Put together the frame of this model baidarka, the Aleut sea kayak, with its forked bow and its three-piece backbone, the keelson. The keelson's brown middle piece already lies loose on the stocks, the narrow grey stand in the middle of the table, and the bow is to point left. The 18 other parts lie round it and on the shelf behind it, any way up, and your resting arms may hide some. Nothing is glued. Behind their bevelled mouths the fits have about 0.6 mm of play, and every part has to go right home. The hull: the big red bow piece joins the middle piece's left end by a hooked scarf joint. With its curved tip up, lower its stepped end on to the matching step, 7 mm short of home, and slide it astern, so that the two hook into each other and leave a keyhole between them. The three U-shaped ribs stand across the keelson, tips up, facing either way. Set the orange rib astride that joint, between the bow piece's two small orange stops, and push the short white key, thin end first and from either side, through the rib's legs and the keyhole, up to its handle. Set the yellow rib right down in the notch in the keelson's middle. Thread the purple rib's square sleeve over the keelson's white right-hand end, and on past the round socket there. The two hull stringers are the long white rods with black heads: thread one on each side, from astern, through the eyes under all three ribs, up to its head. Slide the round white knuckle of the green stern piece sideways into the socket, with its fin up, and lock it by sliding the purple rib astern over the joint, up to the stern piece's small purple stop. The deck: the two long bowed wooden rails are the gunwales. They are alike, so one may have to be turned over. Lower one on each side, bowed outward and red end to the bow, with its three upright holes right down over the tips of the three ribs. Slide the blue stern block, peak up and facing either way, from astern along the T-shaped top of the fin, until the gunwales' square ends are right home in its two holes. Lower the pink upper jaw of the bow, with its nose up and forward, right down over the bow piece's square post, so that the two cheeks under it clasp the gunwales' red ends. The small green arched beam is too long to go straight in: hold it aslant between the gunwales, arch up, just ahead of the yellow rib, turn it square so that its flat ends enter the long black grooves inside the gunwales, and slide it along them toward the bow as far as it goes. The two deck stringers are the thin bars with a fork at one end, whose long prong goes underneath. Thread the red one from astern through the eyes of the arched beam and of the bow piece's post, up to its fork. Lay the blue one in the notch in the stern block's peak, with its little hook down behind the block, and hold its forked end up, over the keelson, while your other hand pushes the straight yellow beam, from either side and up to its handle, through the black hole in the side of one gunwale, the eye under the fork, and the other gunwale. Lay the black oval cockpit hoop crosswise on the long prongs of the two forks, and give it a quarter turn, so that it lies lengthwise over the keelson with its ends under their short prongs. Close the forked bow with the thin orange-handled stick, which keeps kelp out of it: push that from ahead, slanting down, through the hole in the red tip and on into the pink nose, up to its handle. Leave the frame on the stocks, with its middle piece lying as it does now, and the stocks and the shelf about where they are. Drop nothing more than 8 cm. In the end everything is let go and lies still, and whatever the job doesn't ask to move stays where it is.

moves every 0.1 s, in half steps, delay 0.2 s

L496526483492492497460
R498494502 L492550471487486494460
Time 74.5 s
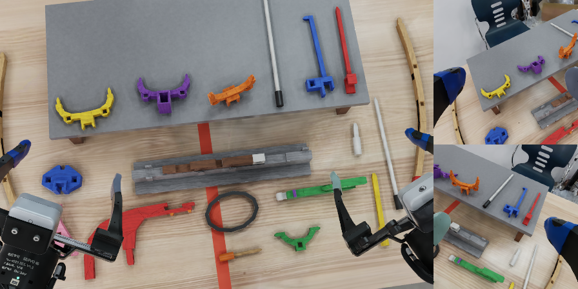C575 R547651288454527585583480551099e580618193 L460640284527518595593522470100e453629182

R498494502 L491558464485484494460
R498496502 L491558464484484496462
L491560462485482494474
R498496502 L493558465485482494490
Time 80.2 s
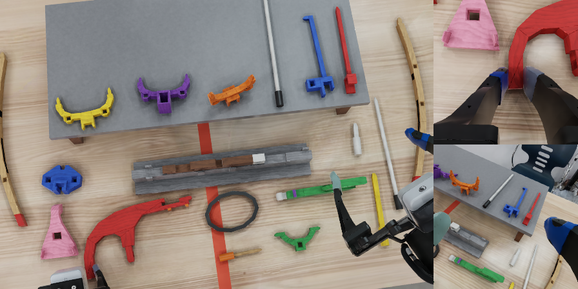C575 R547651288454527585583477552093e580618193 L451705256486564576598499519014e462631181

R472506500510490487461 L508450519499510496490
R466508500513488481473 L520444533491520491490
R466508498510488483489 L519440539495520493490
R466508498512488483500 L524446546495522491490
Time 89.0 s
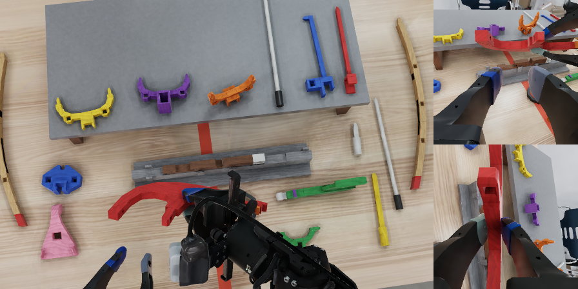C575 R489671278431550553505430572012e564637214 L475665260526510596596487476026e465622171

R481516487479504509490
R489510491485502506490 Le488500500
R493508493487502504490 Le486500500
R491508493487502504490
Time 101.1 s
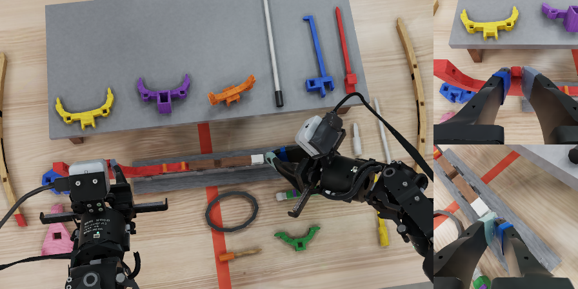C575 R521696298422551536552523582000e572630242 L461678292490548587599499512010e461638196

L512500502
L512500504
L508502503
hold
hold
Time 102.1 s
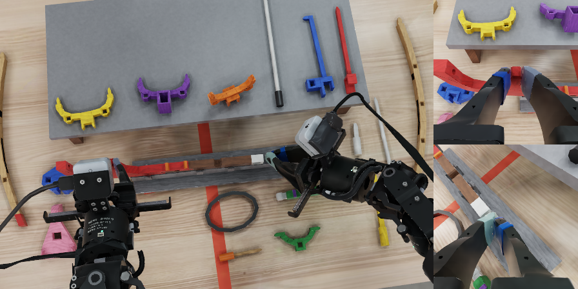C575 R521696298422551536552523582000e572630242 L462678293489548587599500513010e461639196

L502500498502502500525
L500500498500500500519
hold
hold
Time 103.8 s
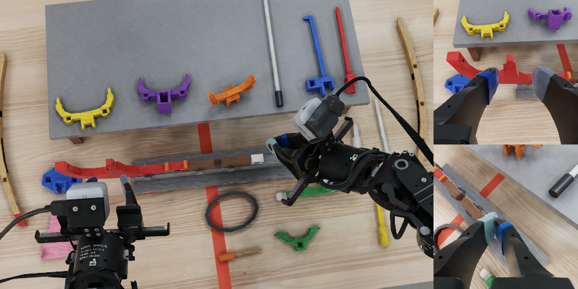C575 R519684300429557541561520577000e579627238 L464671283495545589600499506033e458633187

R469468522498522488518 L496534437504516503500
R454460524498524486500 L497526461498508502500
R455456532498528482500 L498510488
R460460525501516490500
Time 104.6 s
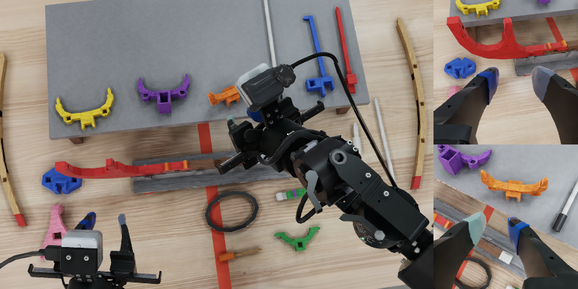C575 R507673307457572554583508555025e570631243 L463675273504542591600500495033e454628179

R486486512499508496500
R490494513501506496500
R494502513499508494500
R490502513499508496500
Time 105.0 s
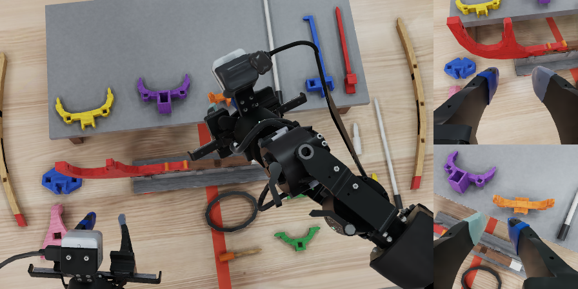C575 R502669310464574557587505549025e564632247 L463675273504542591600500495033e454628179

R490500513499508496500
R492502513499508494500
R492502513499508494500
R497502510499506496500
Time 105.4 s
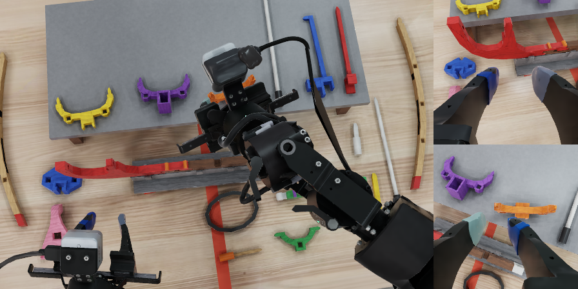C575 R500669311468575558589502546025e560632249 L463675273504542591600500495033e454628179

R499500506e486506496
R503502504e491506493
R504502503
R506508499
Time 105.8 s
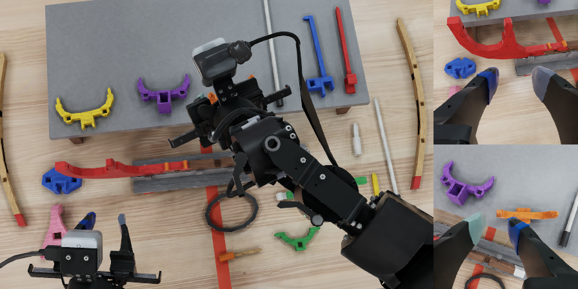C575 R498669313471576559590500544025e557632250 L463675273504542591600500496033e454628179

R506506501
R506504501
R504502501
hold
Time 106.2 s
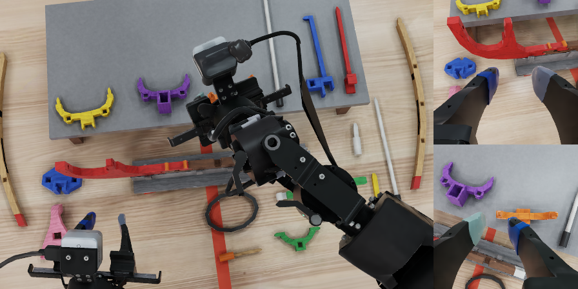C575 R499669313472576558590500544025e556632250 L463675273504542591600500496033e454628179

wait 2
R499514504
R499524506
R497526506
R496518503
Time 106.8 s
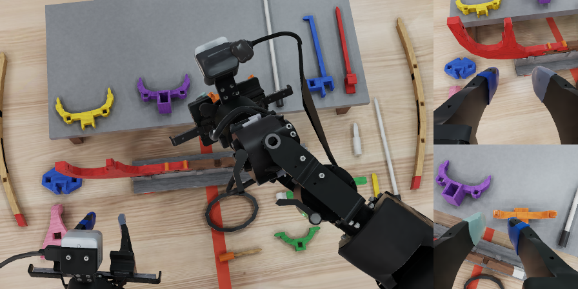C575 R499671314473577558590500543025e556632250 L463675273504542591600500495033e454628179

R493514505
R493512507
R493512507
R495510509
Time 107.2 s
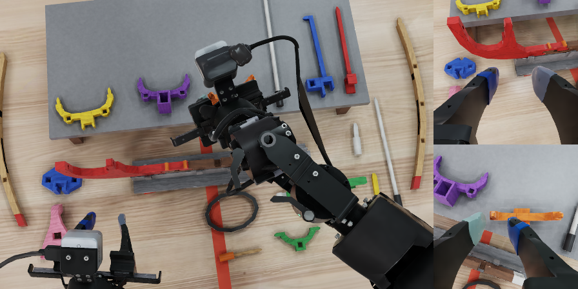C575 R499675314473577558590500543025e555633249 L463675273504542591600500495033e454628179

R495508509
R495502507502500502475
R495496505502500502475
R494494503502500502487
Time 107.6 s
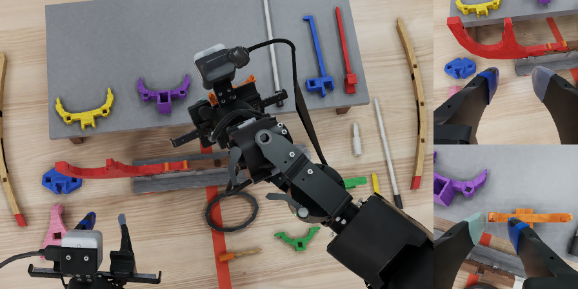C575 R499678315473577558590500543020e553633249 L463675273504542591600500495033e454628179

R497502496498500500491
R497502496498498500491
R497502496498498500491
R497502496
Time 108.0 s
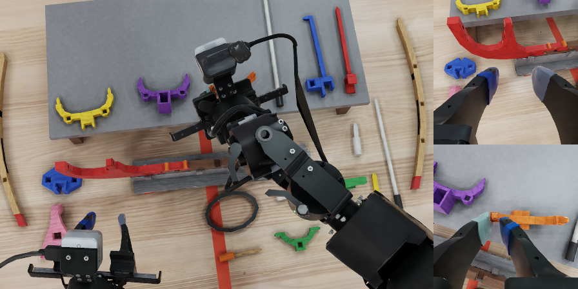C575 R499676317473576560591500542010e553633250 L463675273504542591600500495033e454628179

R497502496
R497502496
R498502498
R498502498
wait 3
R499472494
R499444490
R496442487506486501491
R493454491512472502491
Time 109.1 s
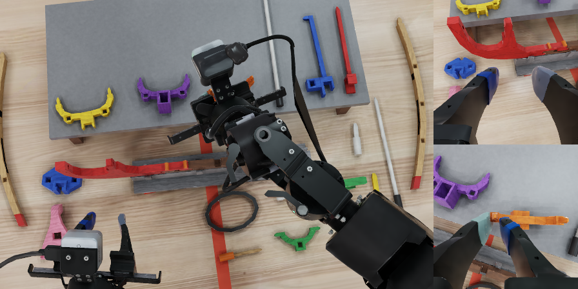C575 R498675314472579555590501543010e554632250 L463675273504542591600500495033e454628179

R492476483512464500491
R490486481510464499491
R490490481510464499491
R490494481510464499491
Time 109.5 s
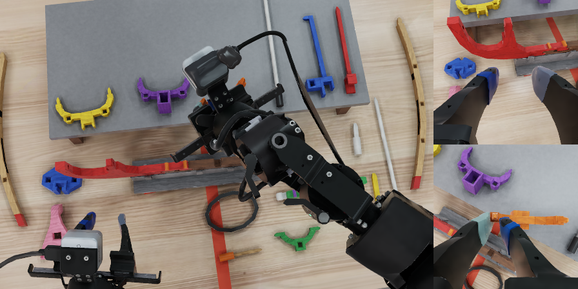C575 R496670309462578550579501561010e559631250 L463675273504542591600500495033e454628179

R488496480510462499491
R488496480510462501491
R488498482510464501491
R490496487512466502491e508496501
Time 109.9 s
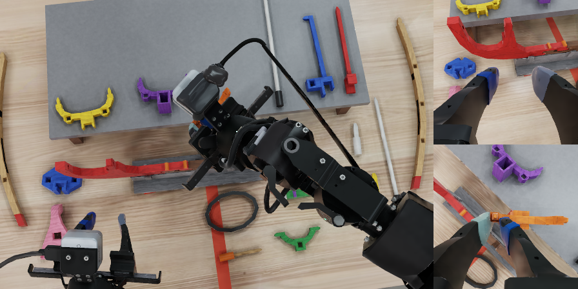C575 R493672302450578538560499580010e563630250 L463675273504542591600500495033e454628179

R488496484510464501491
R490500485508464499491
R492502485508464499491
R488500486510464501491
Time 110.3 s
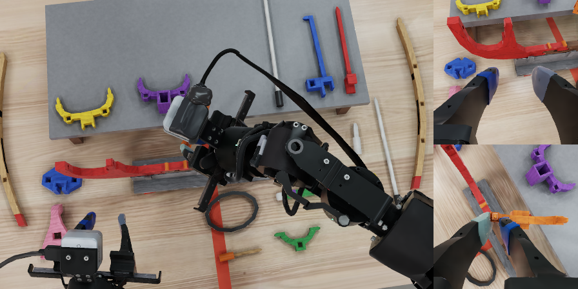C575 R490673295441577525535497594010e564629251 L463675273504542591600500495033e454628179

R490500487510464501491
R490502485510464499491
R488504486510466499491
R487504488508468501491
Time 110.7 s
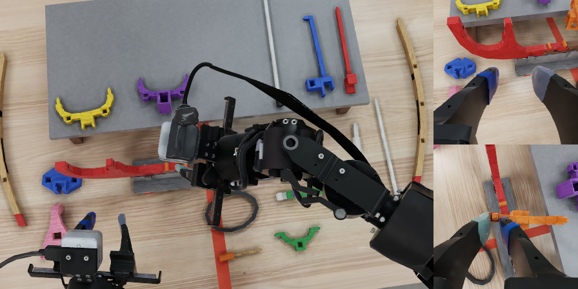C575 R488675289437577509509495600010e564627253 L463675273504542591600500495033e454628179

R489500494506478503491e498478528
R494502503506490503491e501478524
R499506510506494501491
R501510510506496501491
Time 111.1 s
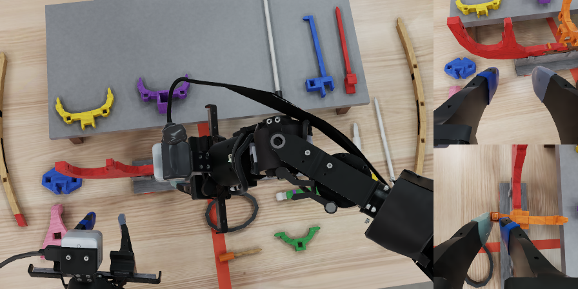C575 R486677285436577498489494599010e563625257 L463675273504542591600500495033e454628179

R497506510506496503491
R493504505506496503491
R493504505506496503491
R495500507504496503491
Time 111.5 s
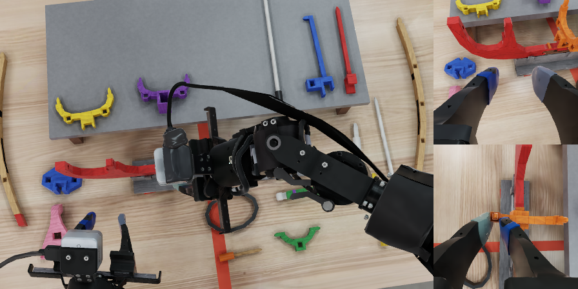C575 R486680285437578497486493599010e563624258 L463675273504542591600500495033e454628179

R495496507
R494492511505500505491
R494490511505500505491
R497490510
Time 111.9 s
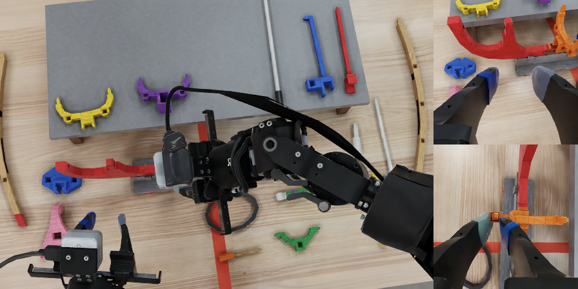C575 R486682284437578495484493598010e562624258 L463675273504542591600500495033e454628179

R497492510
R497492510
R497494508
R497496504
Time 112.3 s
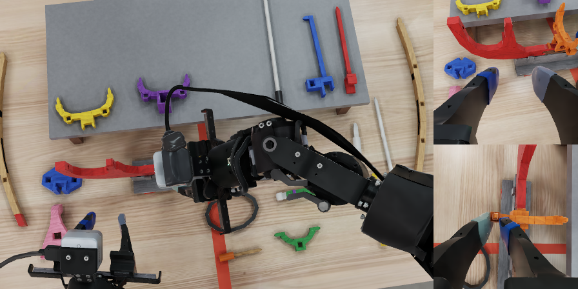C575 R486682285437577496484492598010e562624258 L463675273504542591600500495033e454628179

hold
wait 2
R500506500504502503491
R500512500509502505491
R503510496505500505491
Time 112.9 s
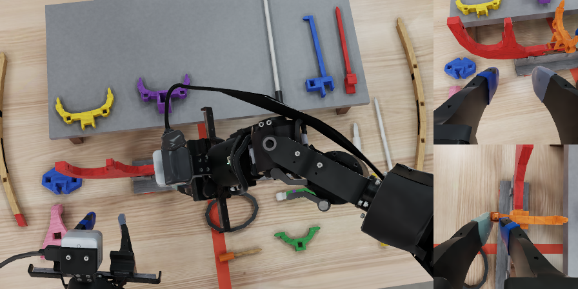C575 R486681286436577498484490598010e562624258 L463675273504542591600500495033e454628179

R506510489
R503506492
R503506492
R501504492
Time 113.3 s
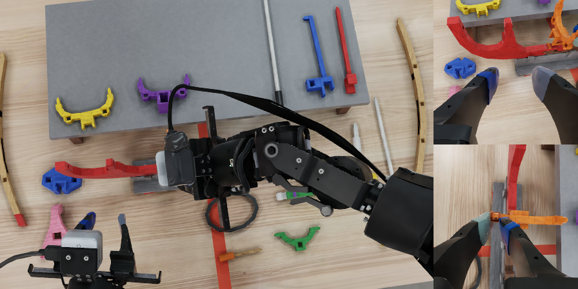C575 R485681287434575502486485598010e563625258 L463675273504542591600500495033e454628179

R501504492
R501504494
R502504498
hold
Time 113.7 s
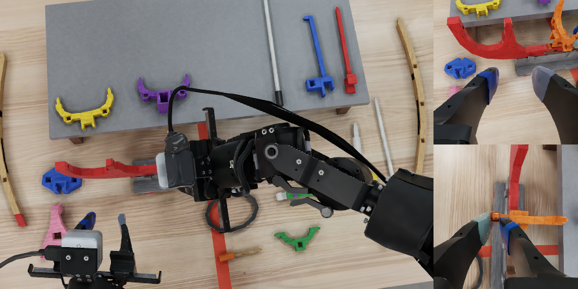C575 R485682286434575501485486598010e563625257 L463675273504542591600500495033e454628179

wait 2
R502502498
R504504497502500500491
R504504497
hold
R496498499
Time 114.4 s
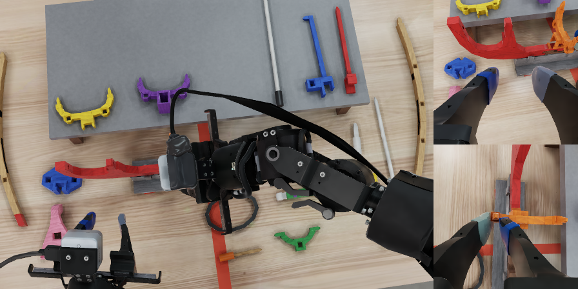C575 R486683286434575501485485598010e563625257 L463675273504542591600500495033e454628179

hold
hold
R496498499
R496498499
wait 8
R500506500
R500512500
R500512498
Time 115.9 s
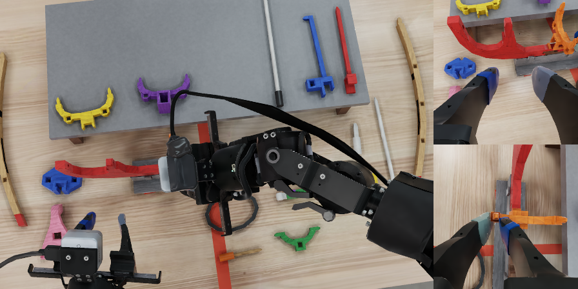C575 R486683286434575502485485598010e563625257 L463675273504542591600500495033e454628179

R504516499
R502518498
R502518498
R502510498
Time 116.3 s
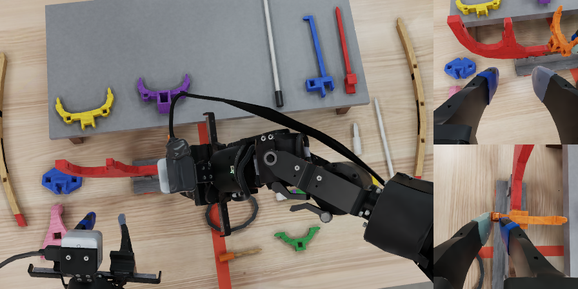C575 R486684286434575502485484598010e562625257 L463675273504542591600500495033e454628179

R502506498
R502504498
R502504498
R502504498
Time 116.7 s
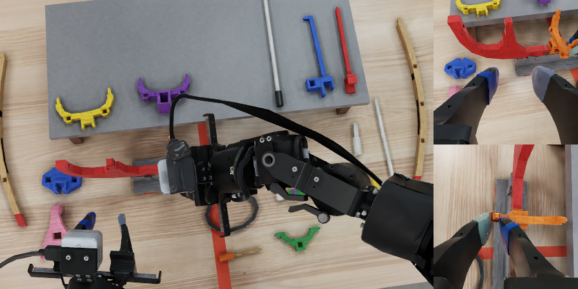C575 R486686286434575502485485598010e562626257 L463675273504542591600500495033e454628179

R502504498
R502504498
hold
hold
hold
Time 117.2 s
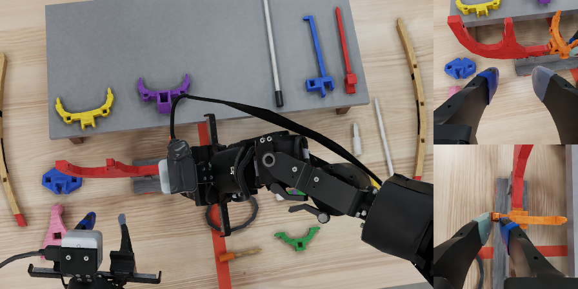C575 R486686286434575502485485598010e562626257 L463675273504542591600500495033e454628179

hold
R500500498502500500492
R500502498
hold
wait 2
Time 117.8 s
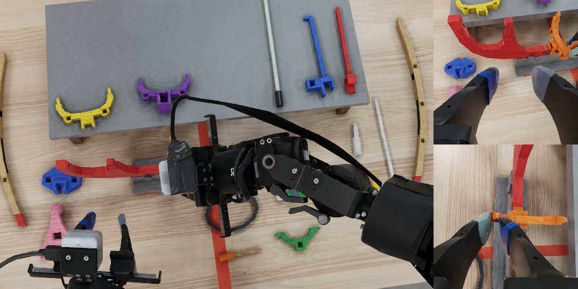C575 R486686286434575503486484598010e562626256 L463675273504542591600500495033e454628179

hold
R502506498502500500492
R502510498
R504510499
R506508499
R506508499
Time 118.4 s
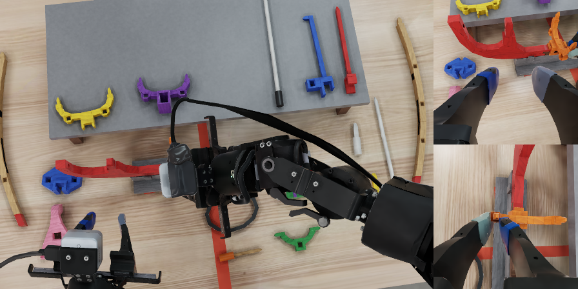C575 R486687286434575504485482597010e562626256 L463675273504542591600500495033e454628179

R504506497
R504506497
R504506497
R504506497
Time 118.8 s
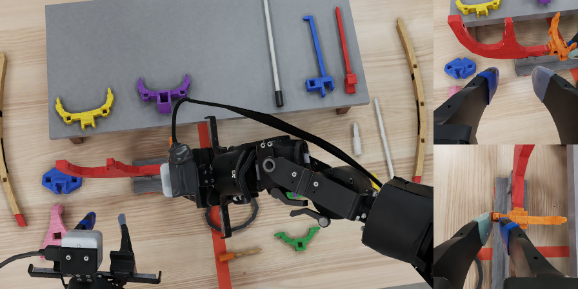C575 R486687286433574504485482597010e562626256 L463675273504542591600500495033e454628179

R504506497
R503504496
R503504496
R502504498
R500496500
R497488504502500500492
R497488504
R499492506
R497492508
R497492508
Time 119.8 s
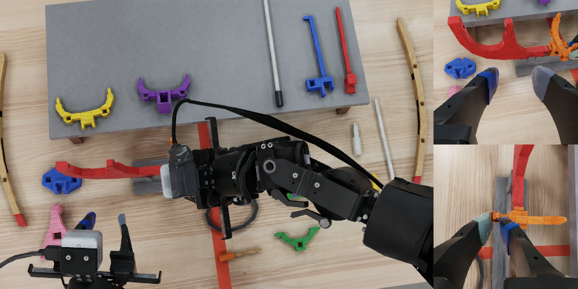C575 R486687285434575504485482597010e562626256 L463675273504542591600500495033e454628179

R497492508
R497492508
R497492508
R497494506
R497494506
R497496504
R500496502
R498498502
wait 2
R502504498
R503510496502500498492
R501510494
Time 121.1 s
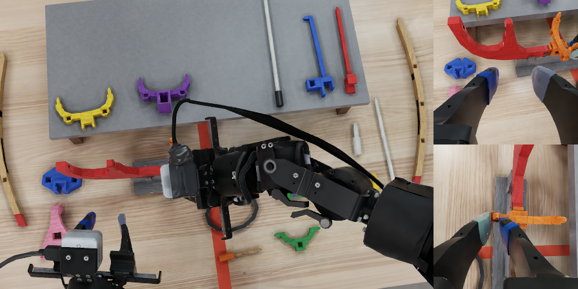C575 R486687285434575504485482597010e562626256 L463675273504542591600500495033e454628179

R503508496
R506510497501500496492
R504508497
R503508496
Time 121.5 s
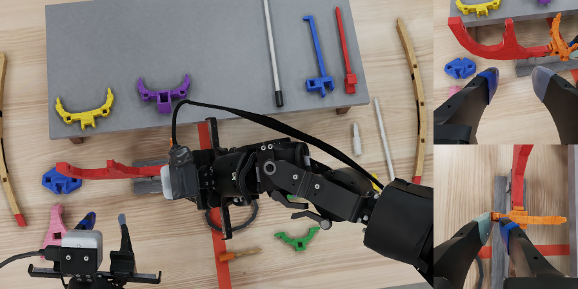C575 R486687285434575504485481597010e562626256 L463675273504542591600500495033e454628179

R503508496
R504508497
R504508497
R504508497
R503506496
R503506496
R503506496
R504504497
